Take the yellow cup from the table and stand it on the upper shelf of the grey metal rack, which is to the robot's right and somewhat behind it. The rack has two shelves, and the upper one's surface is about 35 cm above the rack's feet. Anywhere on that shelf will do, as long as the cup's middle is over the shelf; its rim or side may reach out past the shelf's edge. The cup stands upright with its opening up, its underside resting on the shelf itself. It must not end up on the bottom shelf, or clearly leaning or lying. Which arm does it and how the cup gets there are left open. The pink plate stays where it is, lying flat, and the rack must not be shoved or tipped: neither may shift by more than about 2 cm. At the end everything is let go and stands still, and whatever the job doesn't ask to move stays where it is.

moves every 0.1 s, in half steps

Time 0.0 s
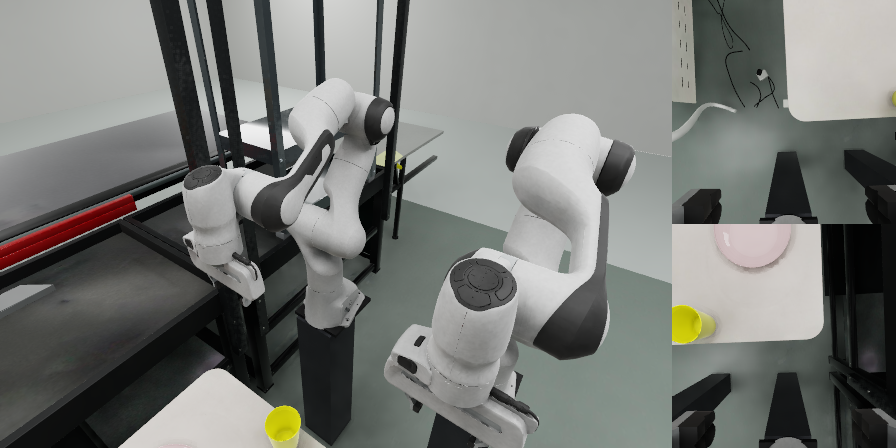C533 R443645399503600501420502561079e513571494 L542641325501600500421501561078e614572420

R511518485494498502460
R520536470488496504460
R531554460485496506476
R531554460483496507500
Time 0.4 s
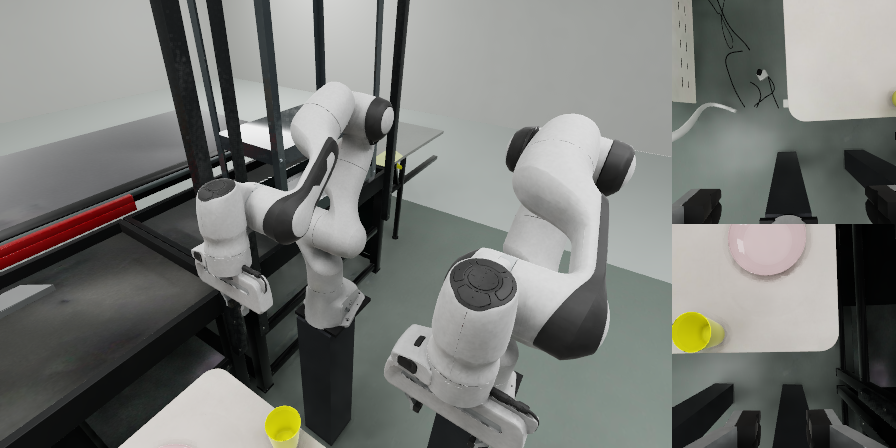C533 R447652394500600492419504558032e512571494 L542641325501600500421501561078e614572420

R529548462483496507511
R529548462485496506500
R529550459485496506500
R529548459484498505500
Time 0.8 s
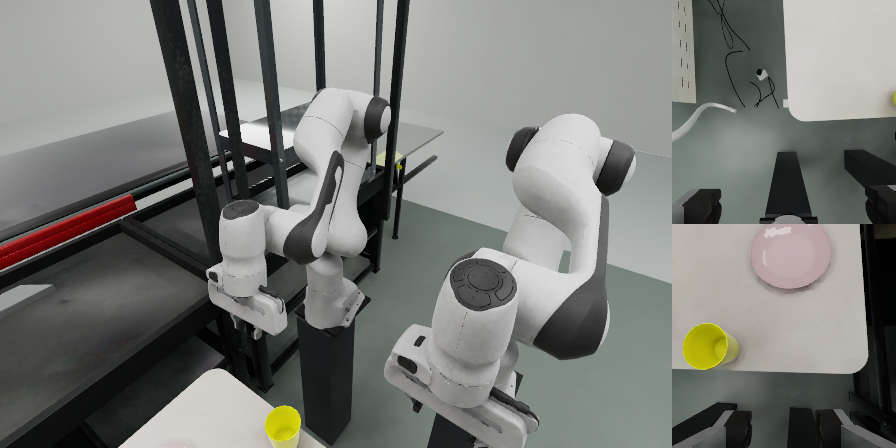C533 R453662385495598481417507555037e509569492 L542641325501600500421501561078e614572420

R529550459484498505500
R529550459485496506500
R528550460485496506500
R528550460485496506500
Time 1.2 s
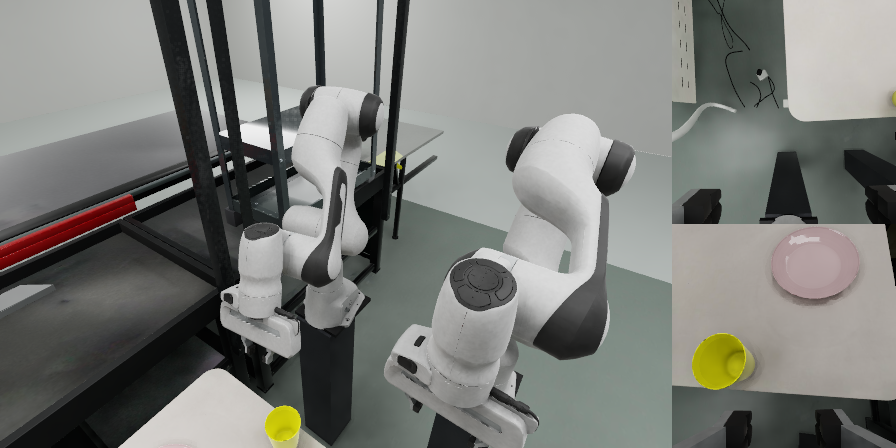C533 R459672377492595470415509552037e503566484 L542641325501600500421501561078e614572420

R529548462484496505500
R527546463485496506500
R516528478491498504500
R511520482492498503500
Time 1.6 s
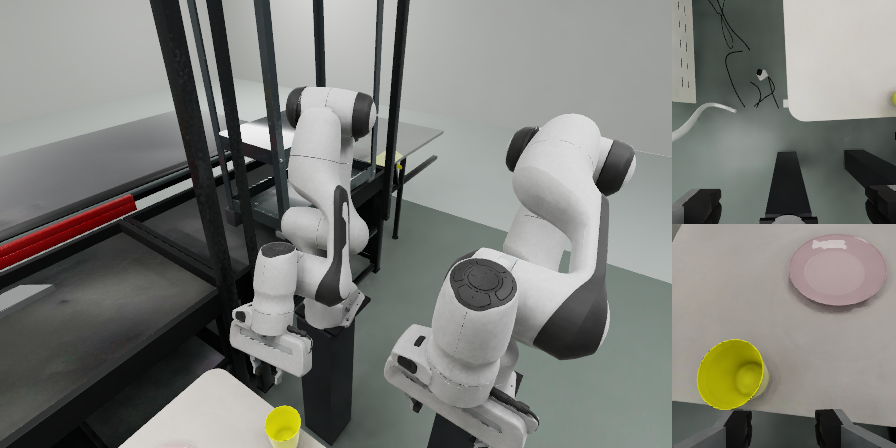C533 R464680371489592461413510549037e497563471 L542641325501600500421501561078e614572420

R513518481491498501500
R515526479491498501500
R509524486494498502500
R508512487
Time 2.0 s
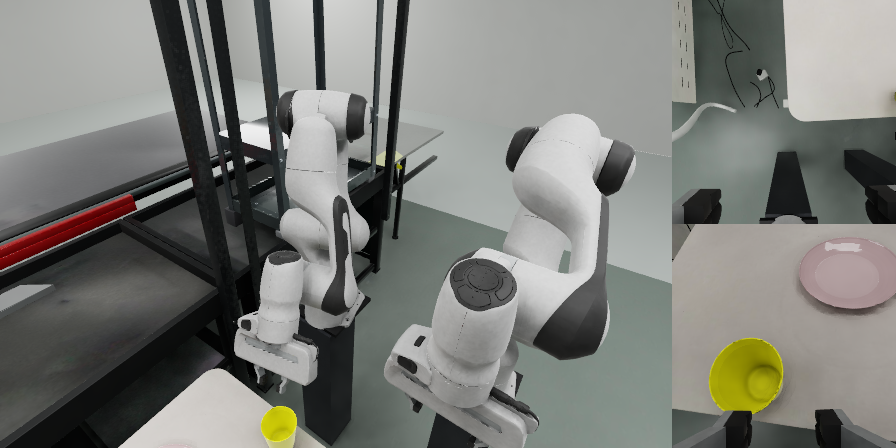C533 R466684368489589457413512547037e493563464 L542641325501600500421501561078e614572420

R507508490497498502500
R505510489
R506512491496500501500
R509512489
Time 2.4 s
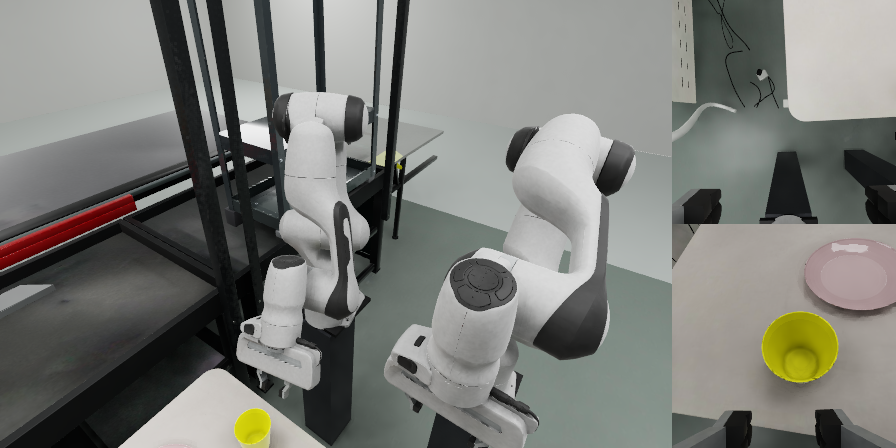C533 R468686367488588455412512547037e492563459 L542641325501600500421501561078e614572420

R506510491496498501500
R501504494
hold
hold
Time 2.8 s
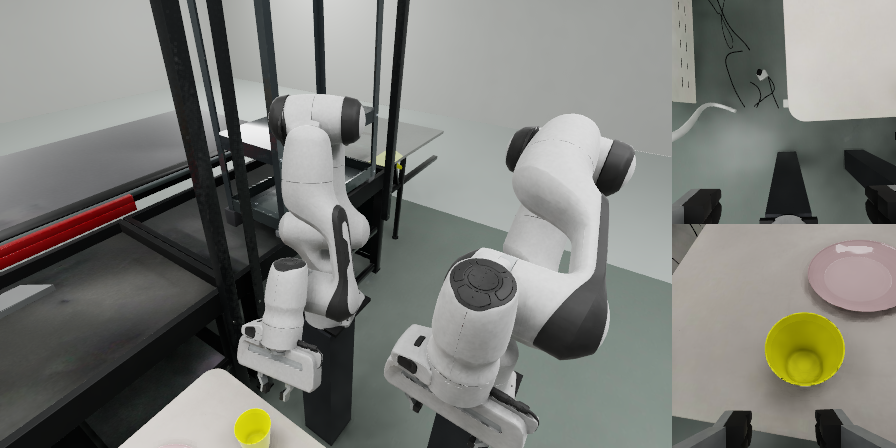C533 R468687366488588453412512546037e489564457 L542641325501600500421501561078e614572420

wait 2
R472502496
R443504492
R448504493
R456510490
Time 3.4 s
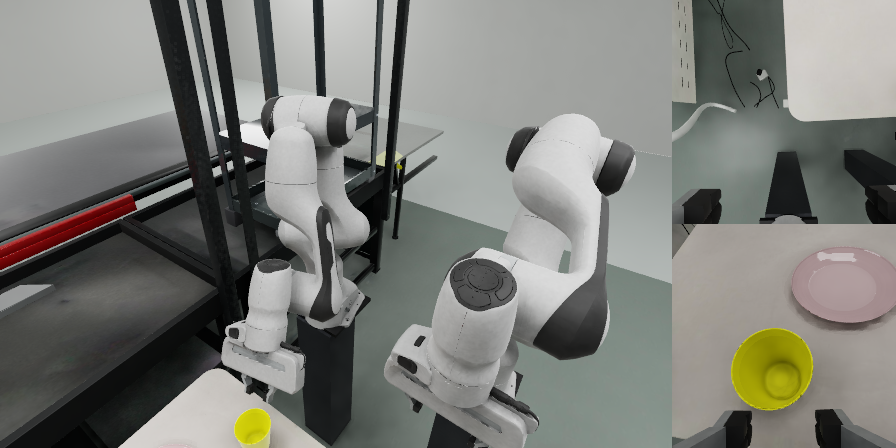C533 R459687365488588453412512546037e485564455 L542641325501600500421501561078e614572420

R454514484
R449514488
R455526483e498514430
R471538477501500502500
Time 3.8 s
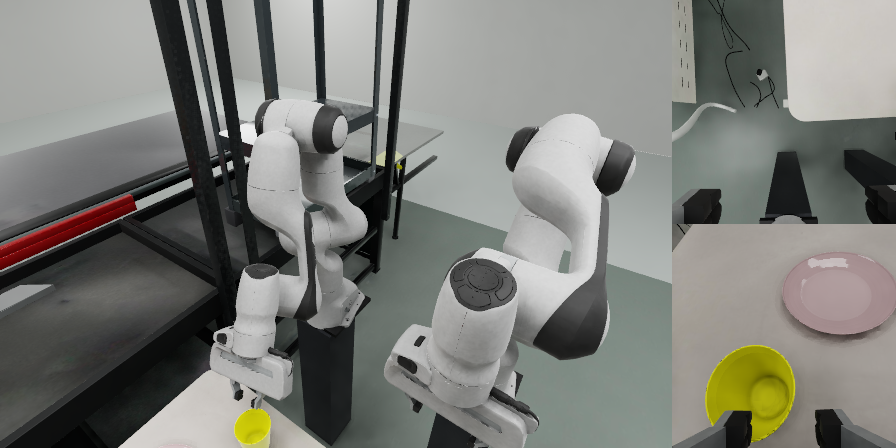C533 R452689362487587453412512546037e481566449 L542641325501600500421501561078e614572420

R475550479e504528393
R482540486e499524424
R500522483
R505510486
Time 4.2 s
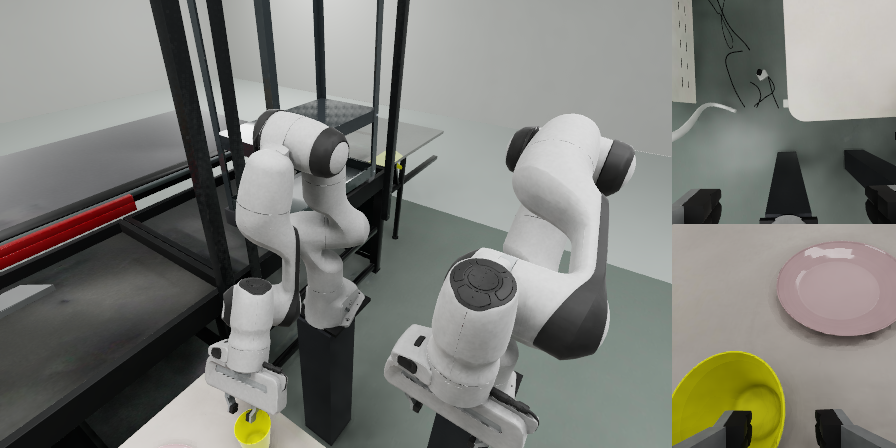C533 R450696359488588454412512546037e482570435 L542641325501600500421501561078e614572420

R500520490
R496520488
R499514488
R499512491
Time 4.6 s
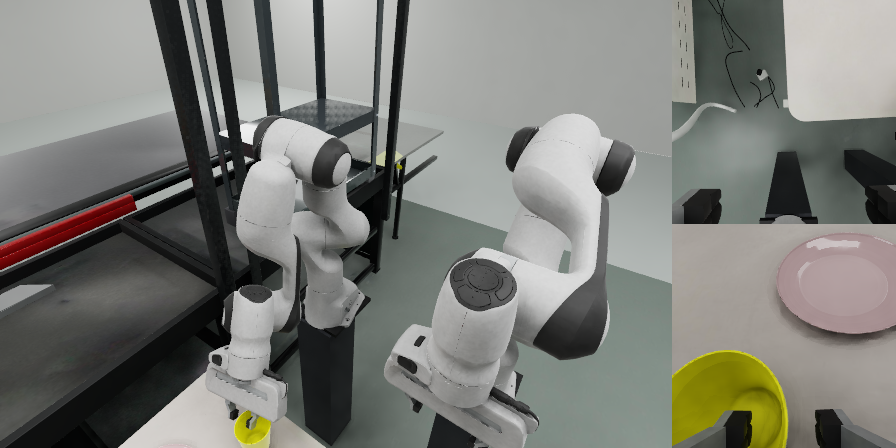C533 R450700358488588454412512546037e483572429 L542641325501600500421501561078e614572420

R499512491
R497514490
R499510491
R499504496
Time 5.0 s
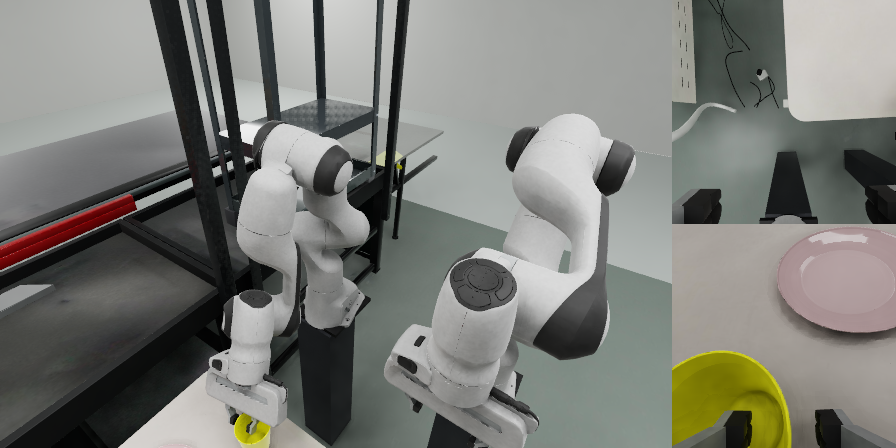C533 R450702357488588454412512546037e484574426 L542641325501600500421501561078e614572420

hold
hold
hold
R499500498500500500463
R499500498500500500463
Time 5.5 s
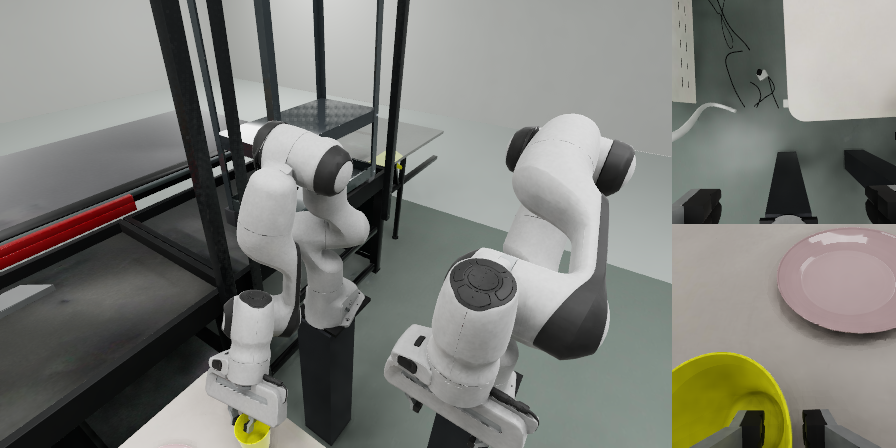C533 R450702356488588454412512546014e484574426 L542641325501600500421501561078e614572420

R500500500500500500479
R500500500500500500495
R500500500500500500495
R500500500500500500495
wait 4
R505472504
R507444507
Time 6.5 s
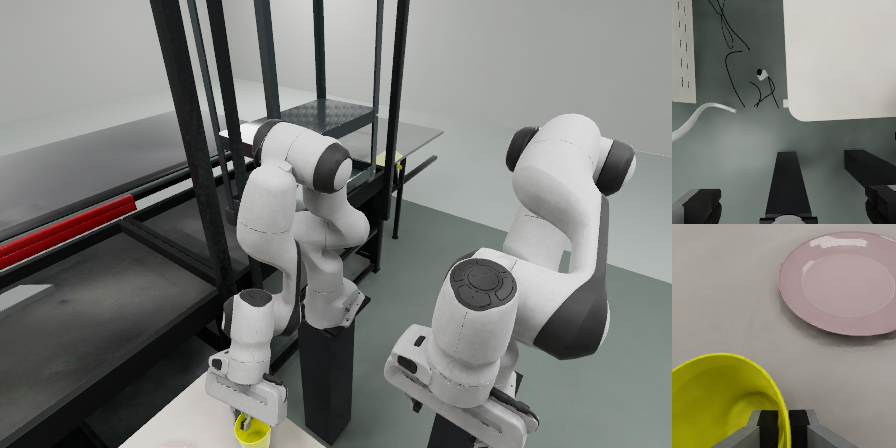C533 R450699356488588454412512546006e483572431 L542641325501600500421501561078e614572420

R510406517500502500495
R507392527502506499495
R502392540502512499495
R508398549504516495495e481496705
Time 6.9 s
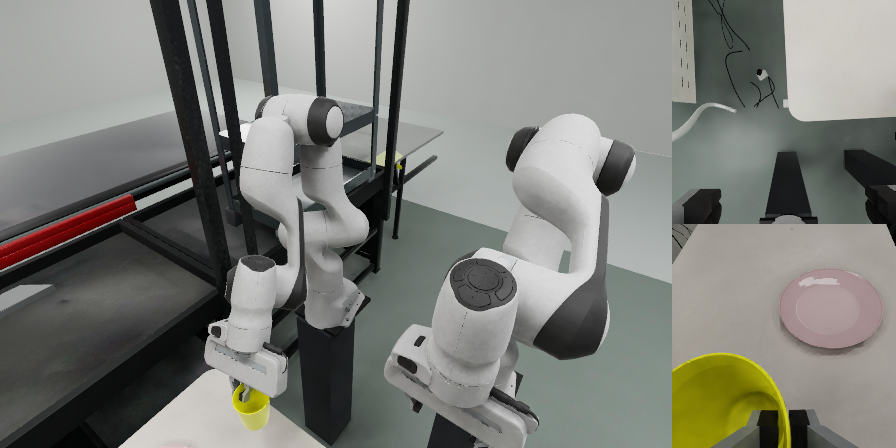C533 R451678362485588455415512551006e479565464 L542641325501600500421501561078e614572420

R489394560500518500495
R476402562500518503495
R483416565500518500495
R479414567502518499495
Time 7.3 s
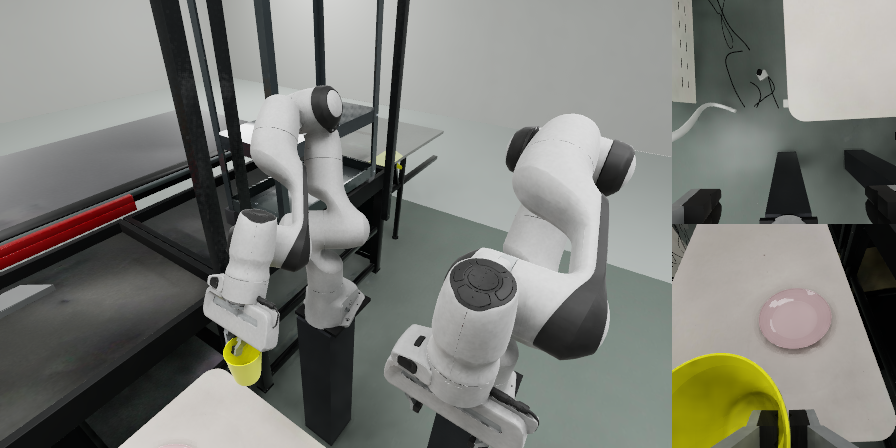C533 R447657374479588457423512562006e480573501 L542641325501600500421501561078e614572420

R476412569502518499495
R476414569500516500495
R475414568500522500495
R474414566500526500495
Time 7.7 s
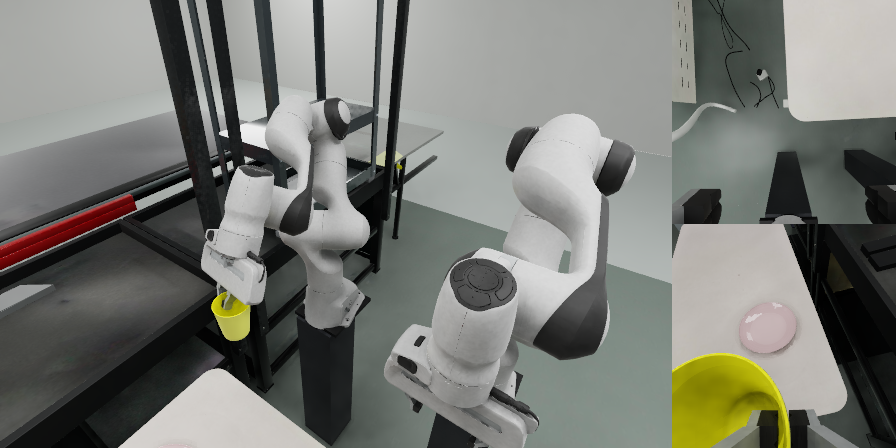C533 R441639389473587460433513573006e487587523 L542641325501600500421501561078e614572420

R477408564503530500495
R480410561502534499495
R483410565502536499495
R484410566500536500495
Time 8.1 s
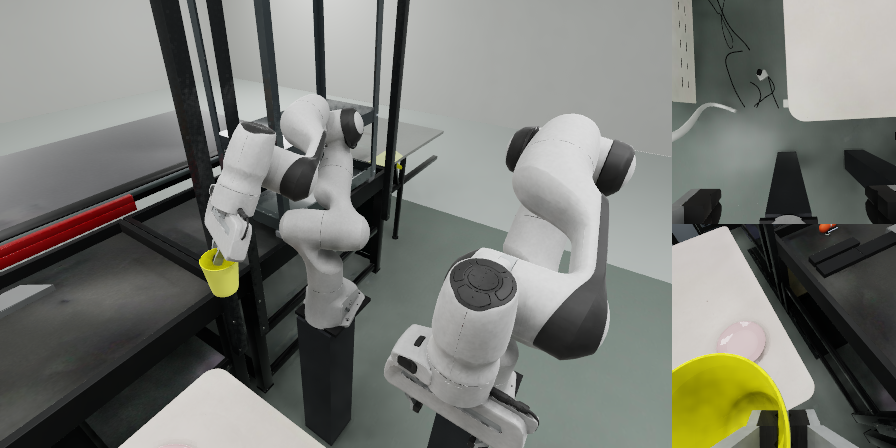C533 R437620403464588468453512588006e497595530 L542641325501600500421501561078e614572420

R489414573500536500495
R494416576500536500495
R503426582500536500495
R506430587500536500495
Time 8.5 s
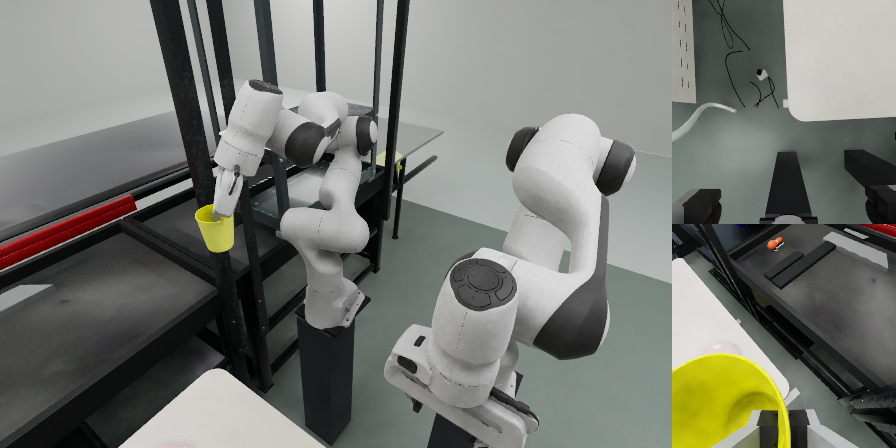C533 R436603419456588479478512597006e508599531 L542641325501600500421501561078e614572420

R512450578500532500495e562520497
R514464567502526499495e557518493
R514474559502524499495
R509480540500516500495
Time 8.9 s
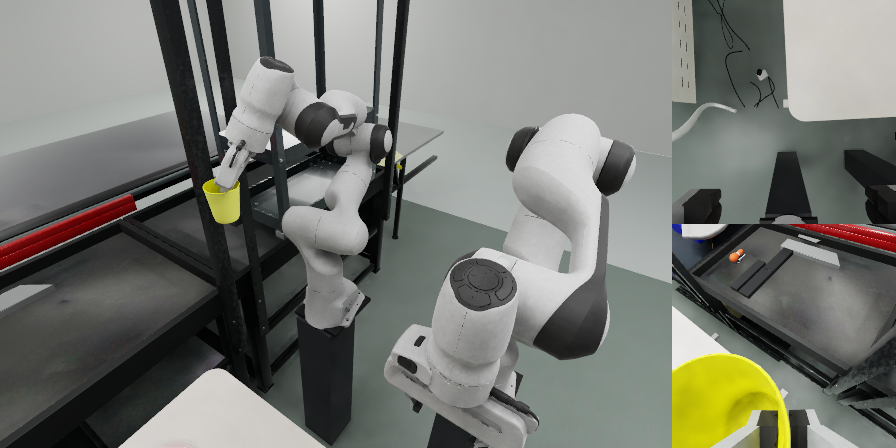C533 R439596433453588488497512599006e519603531 L542641325501600500421501561078e614572420

R513482542497514500495
R516484553499520498495
R521478569500524500495
R513482545501516502495
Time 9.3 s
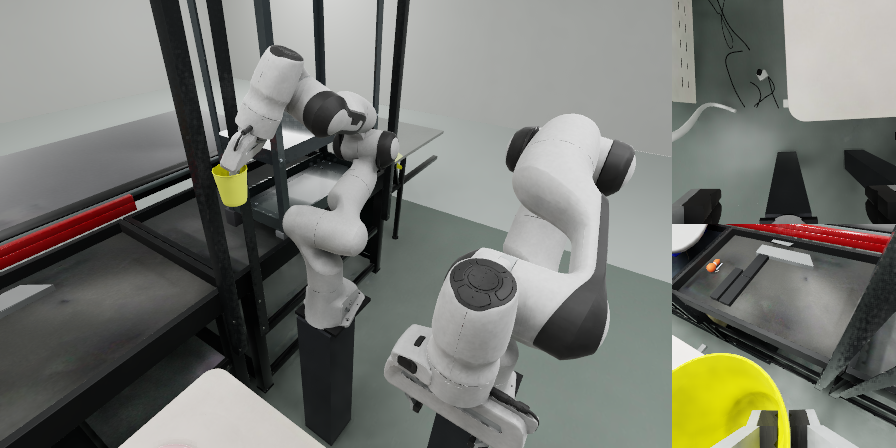C533 R442592445452588494510512599006e525608531 L542641325501600500421501561078e614572420

R514490539500514500495
R516490550499518498495
R526482570498524501495e548530488
R520486547500516503495e542522487
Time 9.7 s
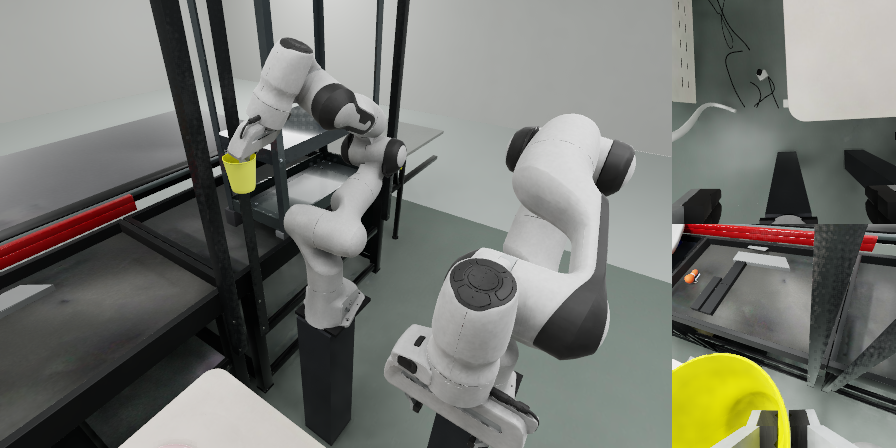C533 R447589456452588500523513596006e532613530 L542641325501600500421501561078e614572420

R517494540501518502495
R518494549500522497495
R526488563500524500495
R530486565498526501495
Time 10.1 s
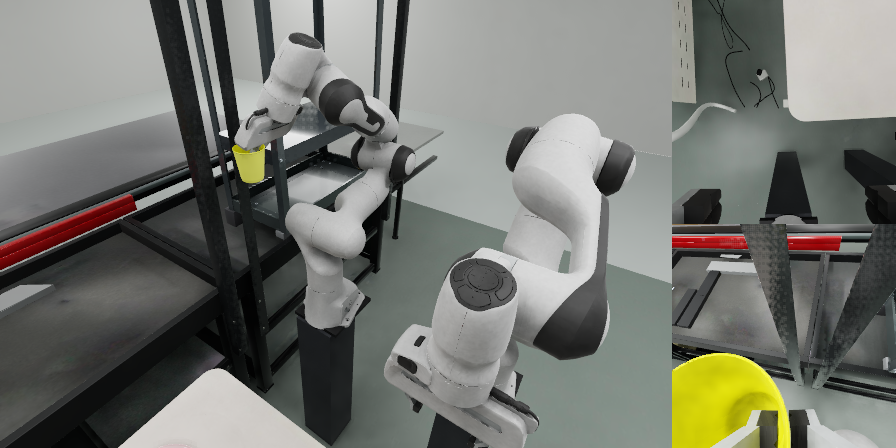C533 R452588466453588508538512592006e539617526 L542641325501600500421501561078e614572420

R529492560500530500495
R522494551500524500495
R525492551501524502495e540516471
R529494560501528502495e541518468
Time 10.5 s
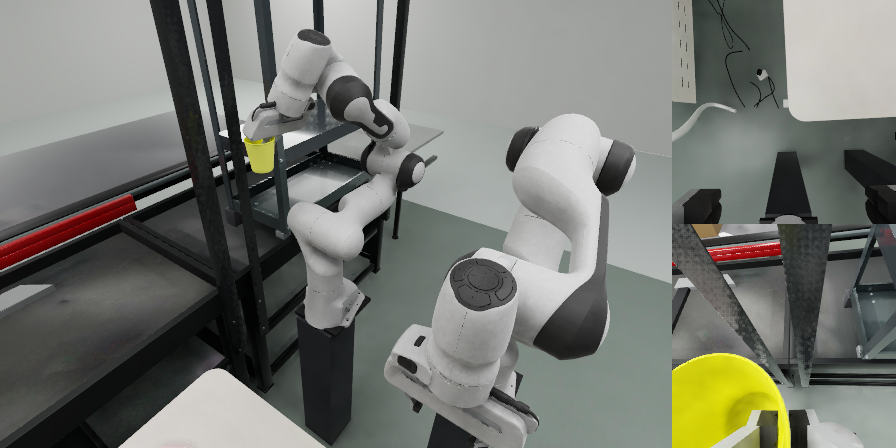C533 R457587478455588517555512582006e546620522 L542641325501600500421501561078e614572420

R527494554500526500495
R528494552500524500495
R528496556500526500495
R527496554498524501495
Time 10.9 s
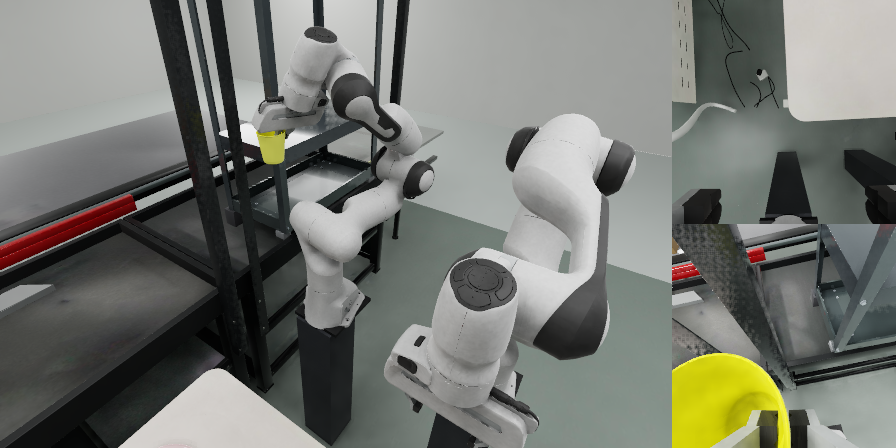C533 R464586489459588526570512570006e553623516 L542641325501600500421501561078e614572420

R530496555498524501495
R531496559500526500495
R528496556500524500495e527510466
R530496558500524500495e529512464
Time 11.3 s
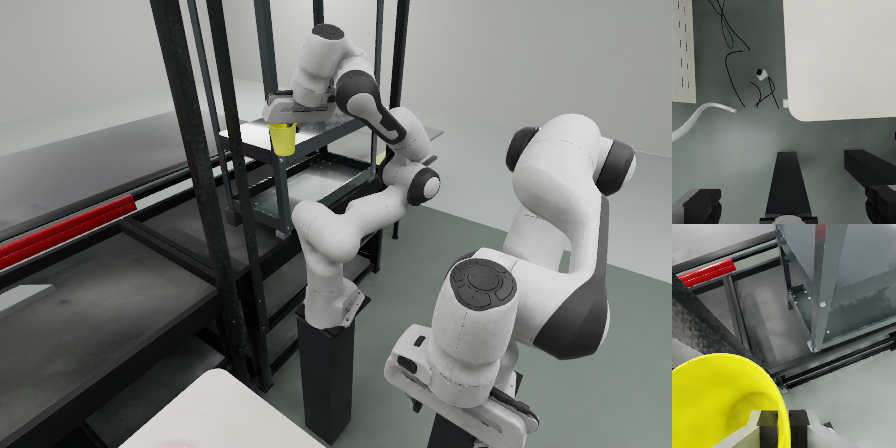C533 R471585500464588532582512557006e558626511 L542641325501600500421501561078e614572420

R531498559500526500495
R529498553500524500495
R516498533500512500495
R510500527500510500495
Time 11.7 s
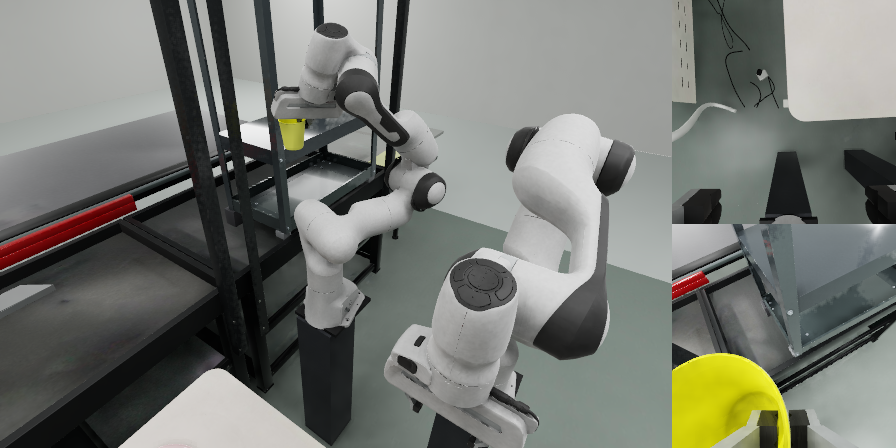C533 R477585509470588537589512545006e562628506 L542641325501600500421501561078e614572420

R511498529501512502495e512502479
R514498532500512500495e516502474
R512498523500510500495
R506498518500508500495
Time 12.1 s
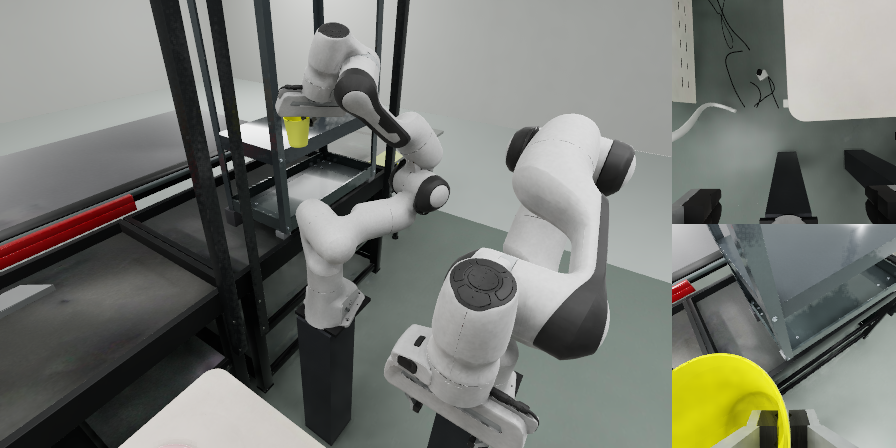C533 R480585513473588539592512538006e564629502 L542641325501600500421501561078e614572420

R503498518500506500495
R503498518500506500495
R505498516501506502495e509498481
R505498516500506503495e511498475
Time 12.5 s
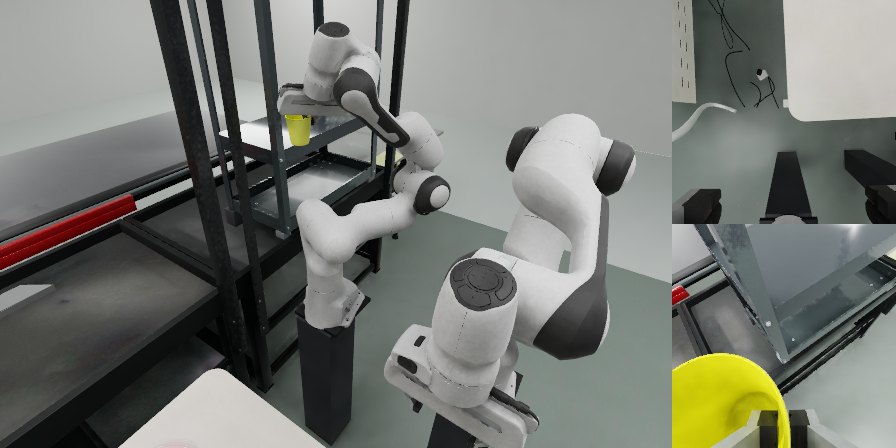C533 R481585516474588540593512534006e564629501 L542641325501600500421501561078e614572420

R505500514500506500495
R500500507
R495500504
R495500504
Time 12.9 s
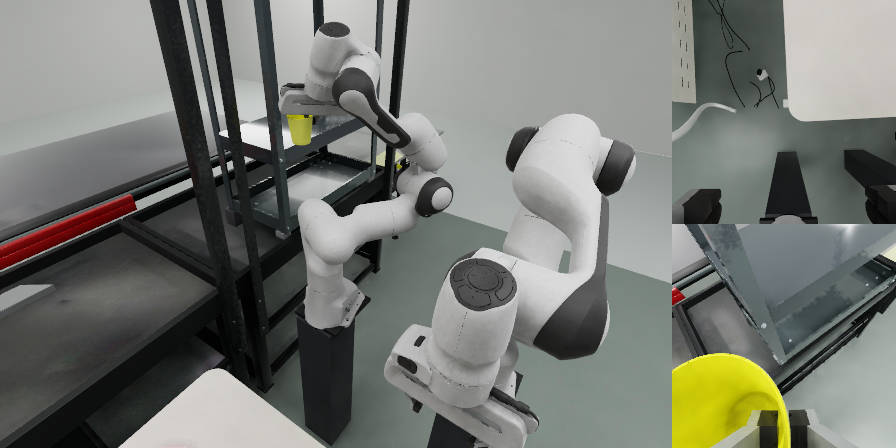C533 R482585517475588541594512533006e566628498 L542641325501600500421501561078e614572420

R496500505
R496500505
R497498502
hold
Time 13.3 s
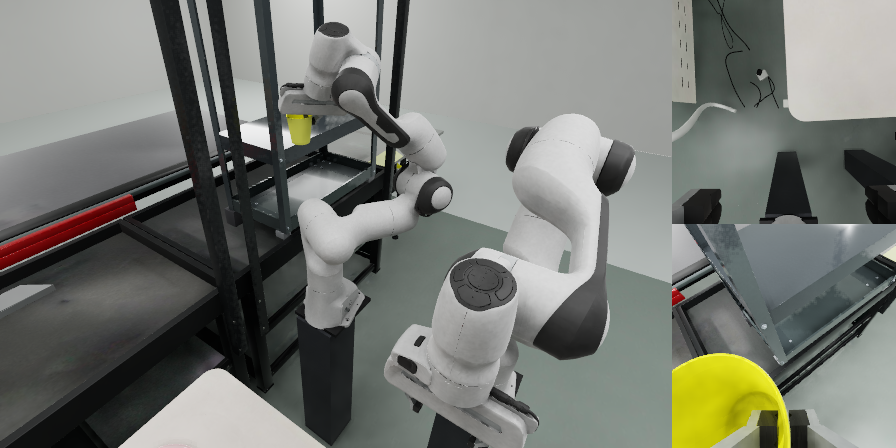C533 R481585517475588541594512532006e565628498 L542641325501600500421501561078e614572420

hold
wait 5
R515500524
R531500549
R541502567498502501495
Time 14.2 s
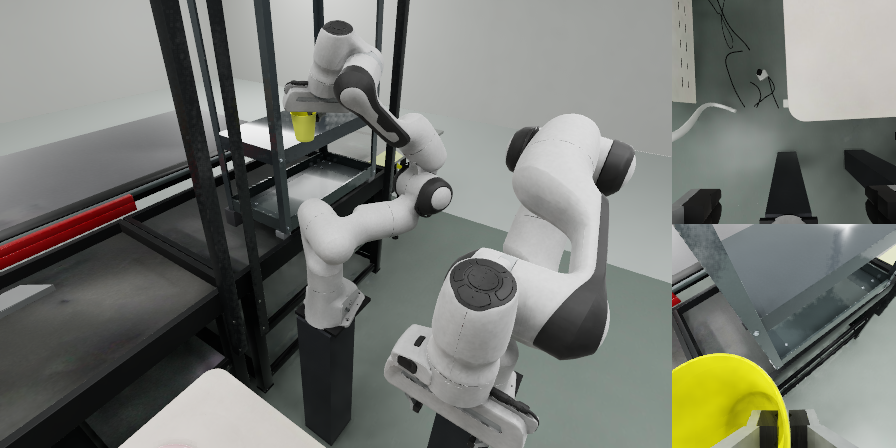C533 R485584524475588541594512531006e566630498 L542641325501600500421501561078e614572420

R538504566e511520482
R535502561e514510472
R524500540
R525502541500502500495
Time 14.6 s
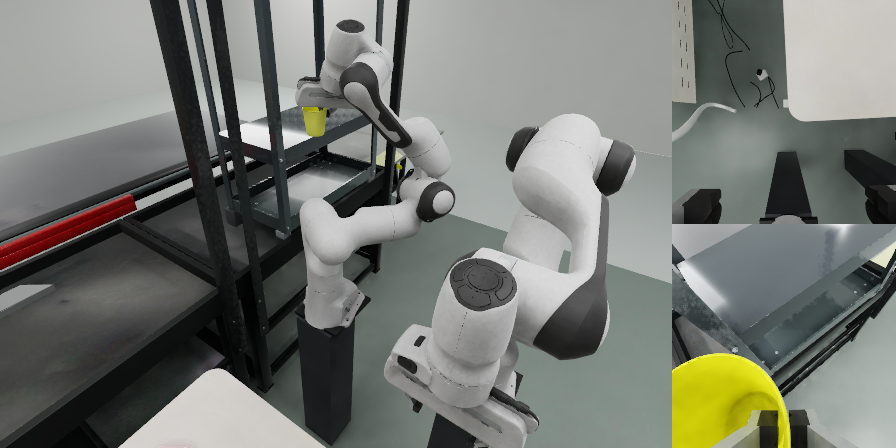C533 R492584534476588541595512530006e568633495 L542641325501600500421501561078e614572420

R522506554
R530508572e509506479
R521504546498500501495e513496463
R522504541
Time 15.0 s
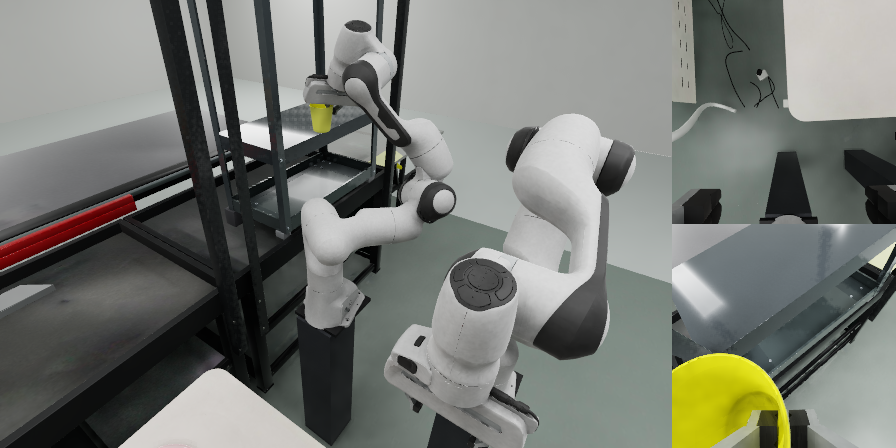C533 R497585546476588541595513529006e569633493 L542641325501600500421501561078e614572420

R521506546
R521512574500500500495e505496484
R513510555e506490474
R515508544502502499495
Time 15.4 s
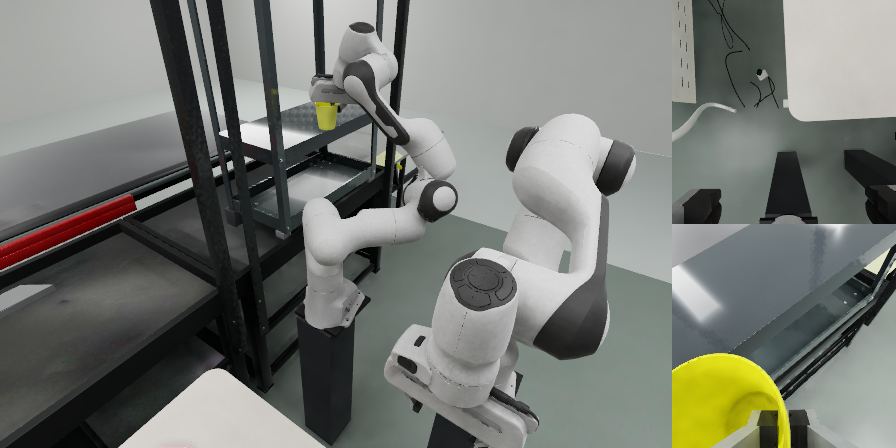C533 R501587557476588542595512528006e569632490 L542641325501600500421501561078e614572420

R517508547
R511516573498502501495e501482487
R504512556e500476480
R504504546
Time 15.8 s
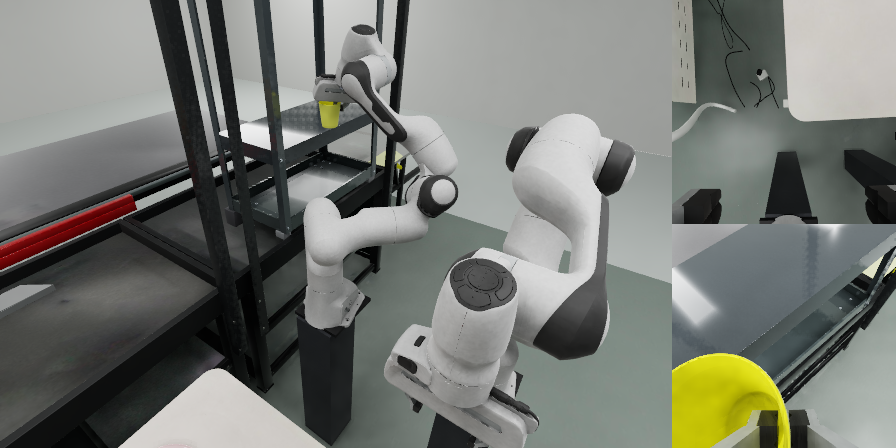C533 R503589569477588542596512526006e569628487 L542641325501600500421501561078e614572420

R505502548
R500512574e492472506
R495510558500500503495e492470496
R494502546
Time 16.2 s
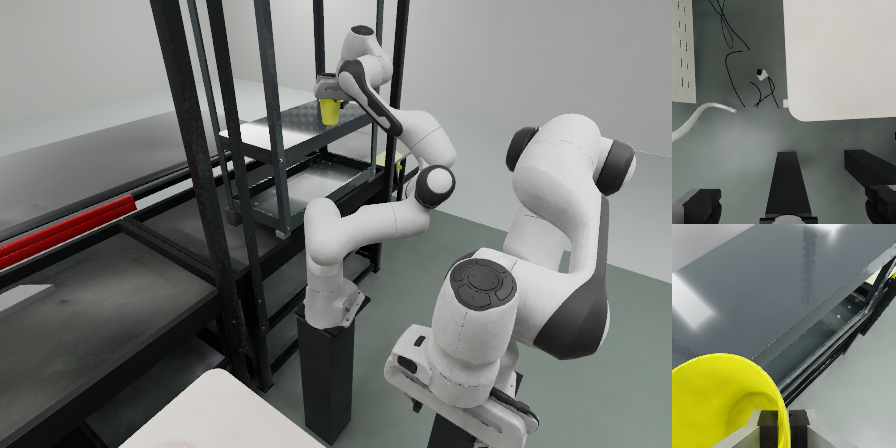C533 R503590581477588542596513525006e568623488 L542641325501600500421501561078e614572420

R491502546
R482510575
R484506559e482472523
R482500547e483466515
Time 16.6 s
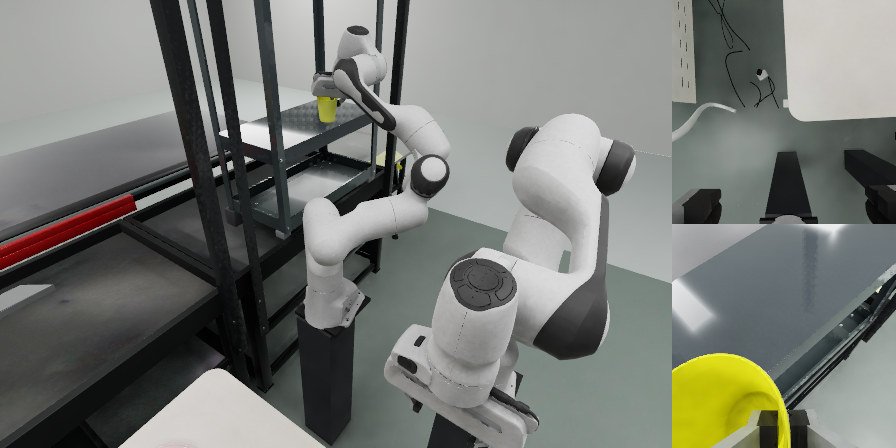C533 R500591592477588542596513525006e565619493 L542641325501600500421501561078e614572420

R484500546
R475508565
R476508552
R478508548
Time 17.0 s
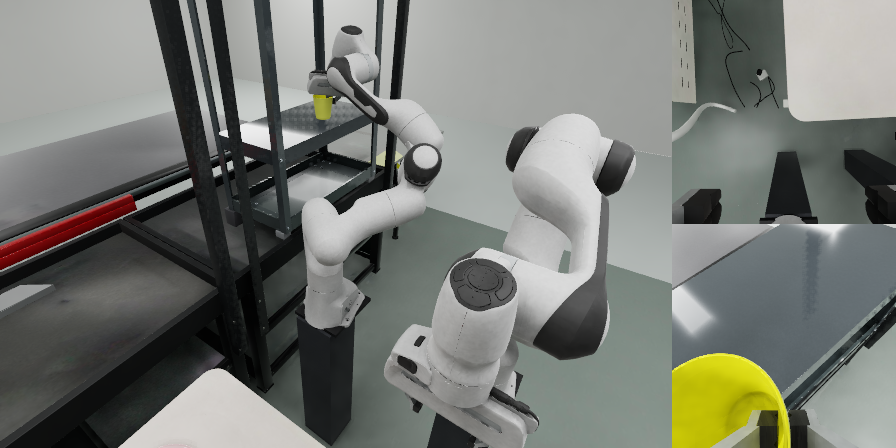C533 R495592603477588542596513525006e561615499 L542641325501600500421501561078e614572420

R477510546
R467518564
R472514547
R478518541
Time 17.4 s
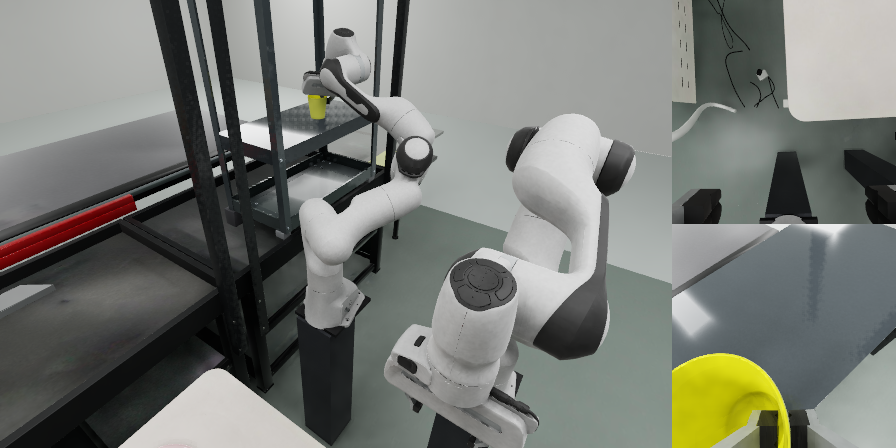C533 R490595613477588542596513525006e556613506 L542641325501600500421501561078e614572420

R481528541
R469538552
R473528542
R484522526
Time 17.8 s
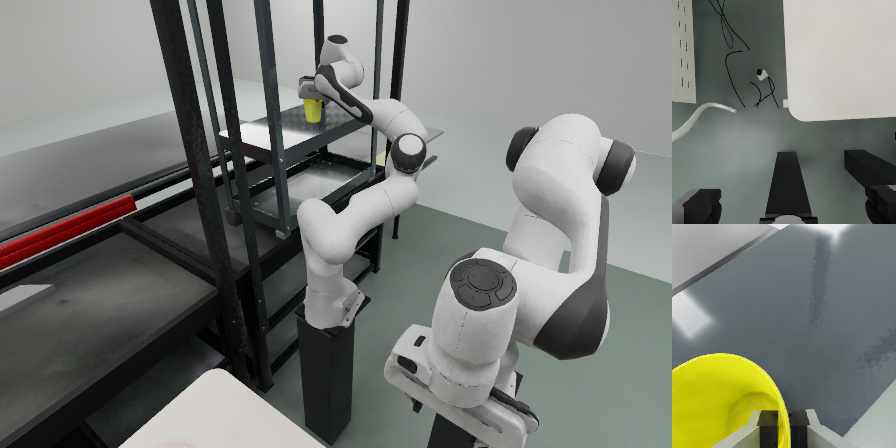C533 R485601621477588542596513525006e553614511 L542641325501600500421501561078e614572420

R493524517
R487530519
R486526518
R489518513
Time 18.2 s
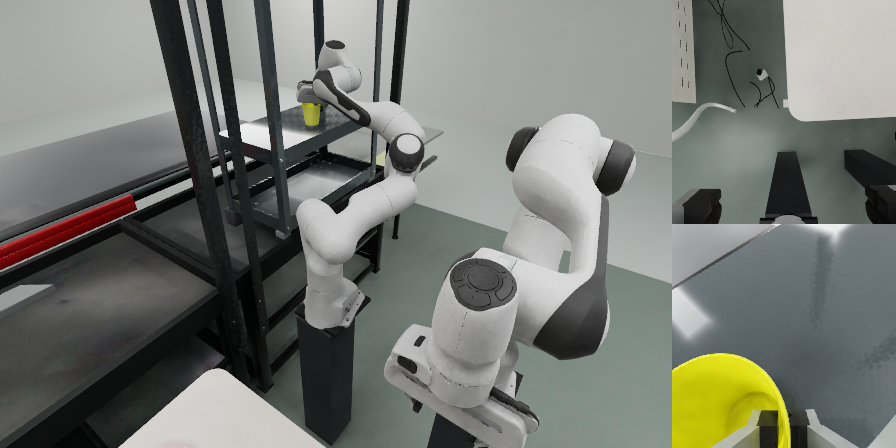C533 R483606624477588542596513525006e552615512 L542641325501600500421501561078e614572420

R493516510e497498502
R493514510e497498502
R491514509
R493512507
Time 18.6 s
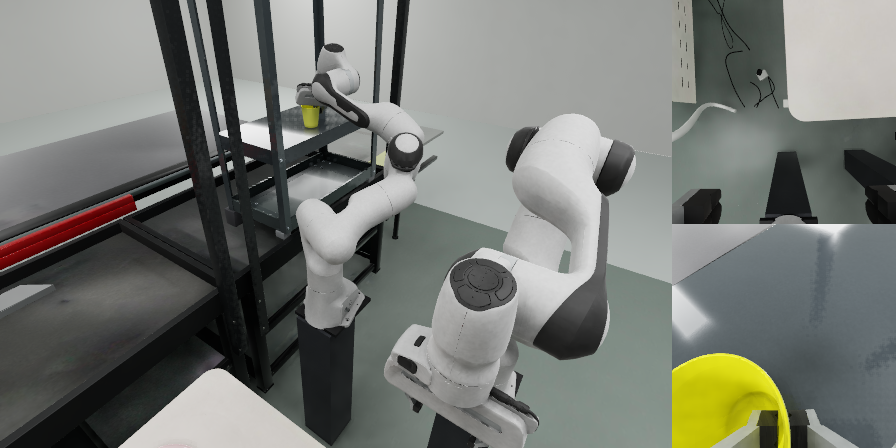C533 R482608626477588543596513525006e552615513 L542641325501600500421501561078e614572420

R493512507
R495510506
R498510504
R498510504
R498510504
R497510502
R498510501
R498510501
R498510501
R498508501
R498508501499500498530
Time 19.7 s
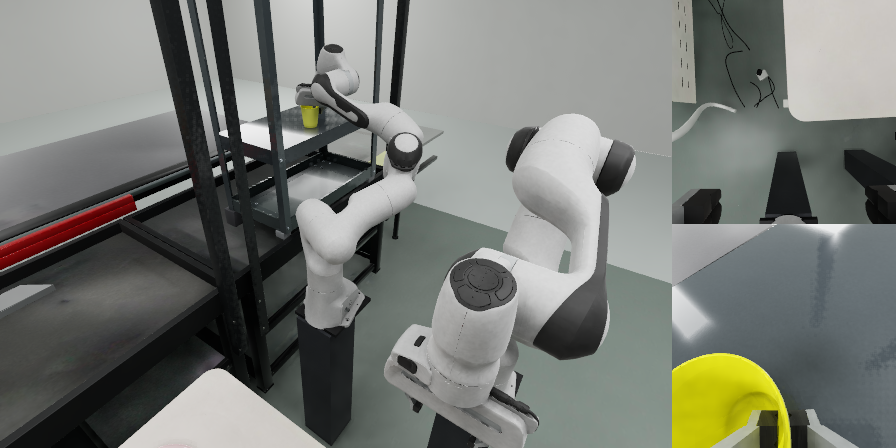C533 R482609627477587543596513525008e551615514 L542641325501600500421501561078e614572420

R498508501499500498530
R498508501499500498526
R499498498500500500505
hold
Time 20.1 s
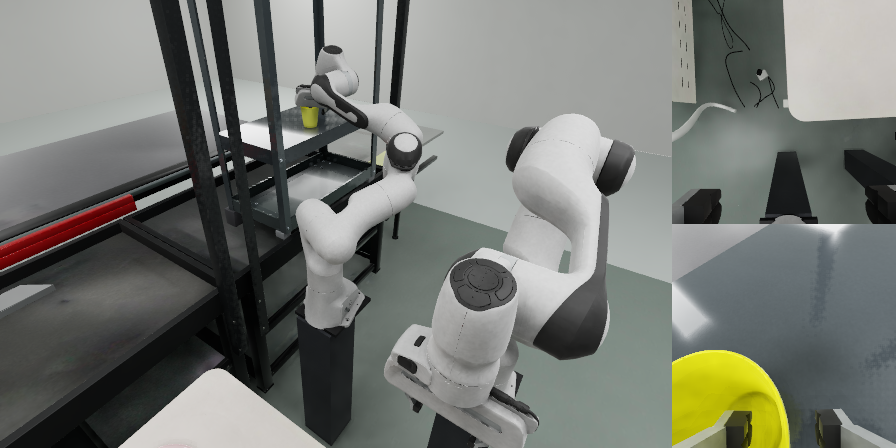C533 R481610627478588542596512525036e551615514 L542641325501600500421501561078e614572420

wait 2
R502490496
R504482492
R514454478
R518432467
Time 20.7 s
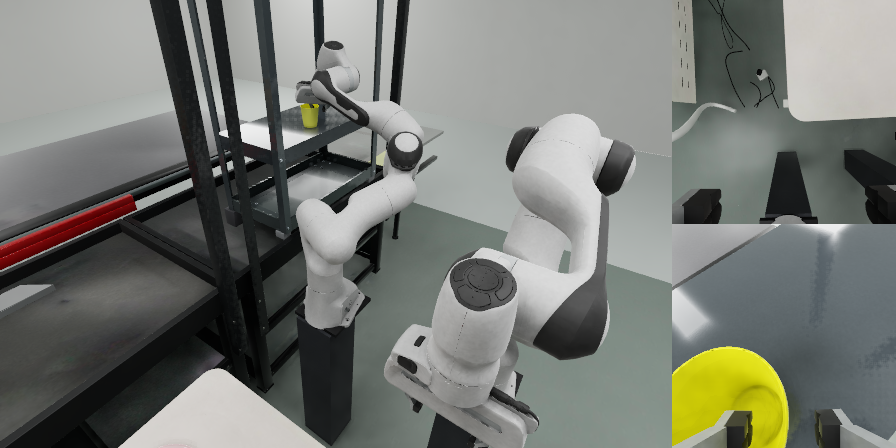C533 R483604624478588543596512525036e551613512 L542641325501600500421501561078e614572420

R523410456
R524406455
R514446475
R505486494
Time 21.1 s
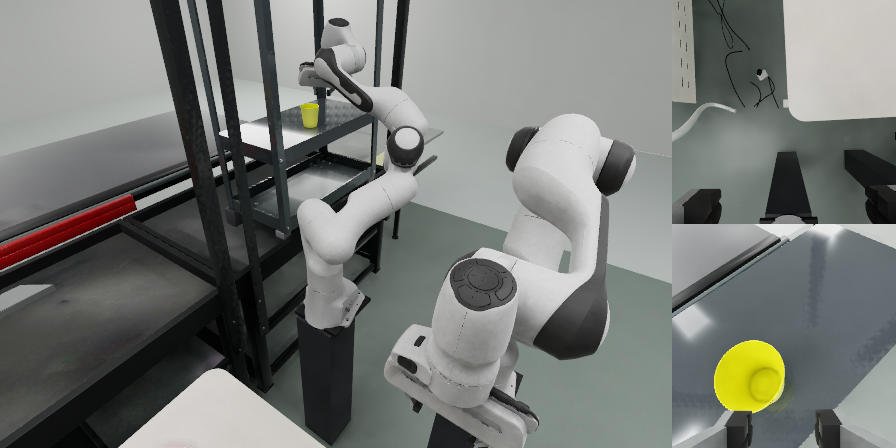C533 R487589617478588542596512525036e551607509 L542641325501600500421501561078e614572420

R495512506
R498504504
hold
hold
